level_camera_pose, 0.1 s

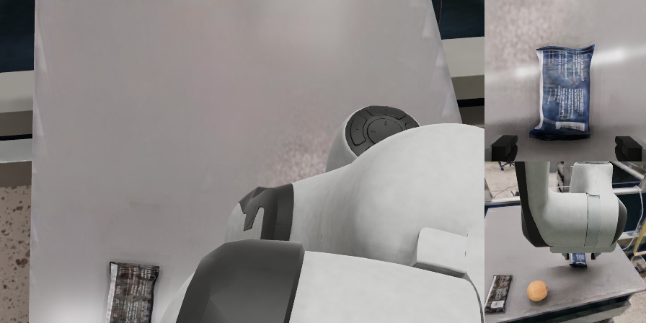R 127 854 278, 1 100 -1, 100 -1 -9, 77. Camera 908, 0 91 41, 100 0 0
R532713320501600499600499491077

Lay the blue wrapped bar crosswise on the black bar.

R533713320500600500600500492078
